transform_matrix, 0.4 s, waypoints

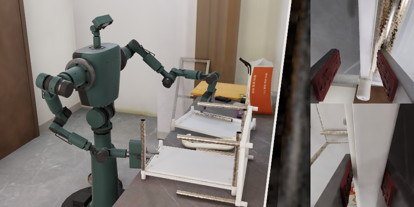R 387 -125 38, 98 22 0, 0 0 -100, 21. L 480 548 70, -30 22 -93, -20 -97 -16, 36. Camera 942 -1676 929, -32 88 -34, 94 34 0
right matrix: 0.219 0.001 0.976 0.387 -0.976 0.001 0.219 -0.125 -0.001 -1.000 0.001 0.038; gripper: 0.021
left matrix: 0.933 -0.202 -0.297 0.480 -0.139 -0.965 0.221 0.548 -0.331 -0.165 -0.929 0.070; gripper: 0.036

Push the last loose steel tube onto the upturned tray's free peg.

right matrix: 0.218 -0.003 0.976 0.386 -0.976 -0.001 0.218 -0.125 0.000 -1.000 -0.004 0.038; gripper: 0.000
left matrix: 0.933 -0.205 -0.296 0.478 -0.142 -0.965 0.220 0.538 -0.331 -0.163 -0.930 0.068
